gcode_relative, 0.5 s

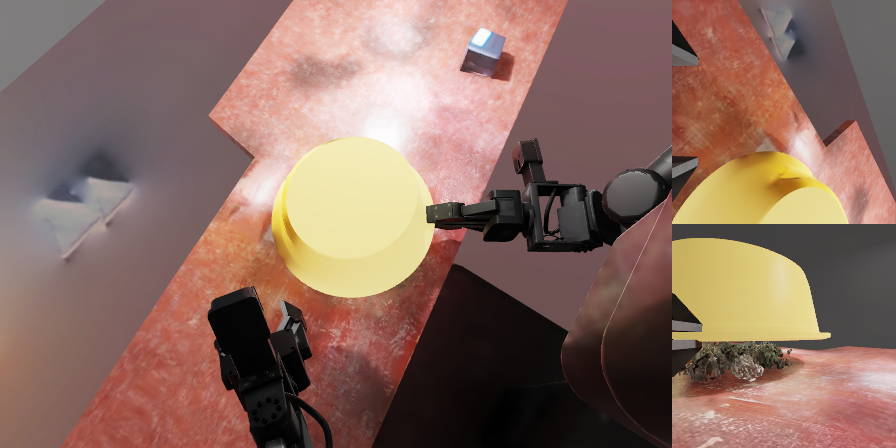R 190 -108 46, 85 53 -7, -6 -4 -100, 6. L 304 176 101, 58 -40 -71, -56 -83 0, 67. Camera 161 208 711, 21 -31 -93, -83 -56 0

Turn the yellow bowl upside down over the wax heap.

T1 G91 G1 X-0.5 Y-0.2 Z-10.4 A-1.9 B2.7 C-0.2 S0.0
T2 G91 G1 X0.0 Y0.0 Z0.0 A0.0 B0.0 C0.0 S67.6
